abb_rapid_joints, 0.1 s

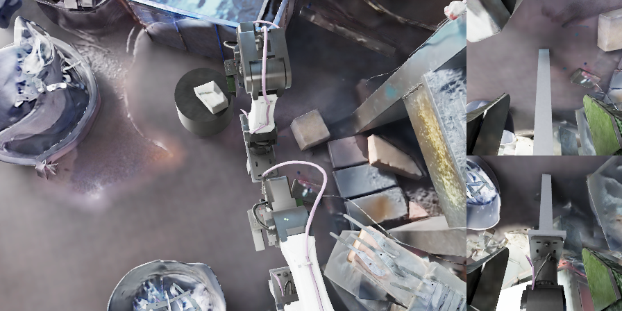R joints 91 80 59 -69 -1 0, -7 -41 544, -1 0 -100, 100 3 -1, 87. L joints 87 100 34 -20 0 -1, 11 431 374, 1 6 -100, 100 -3 0, 87. Camera -121 0 1571, 3 19 -98, 98 -18 0
T_ROB_R: MoveAbsJ [91.5,79.9,59.1,-69.0,-0.7,-0.5], vmax, fine, tool0;
T_ROB_R: g_MoveTo 87.0;
T_ROB_L: MoveAbsJ [87.1,100.0,34.0,-20.2,0.1,-0.9], vmax, fine, tool0;
T_ROB_L: g_MoveTo 87.0;

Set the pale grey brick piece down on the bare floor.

T_ROB_R: MoveAbsJ [99.7,84.3,58.1,-64.9,0.1,0.0], vmax, fine, tool0;
T_ROB_L: MoveAbsJ [94.3,105.2,31.4,-9.1,-1.3,-2.6], vmax, fine, tool0;
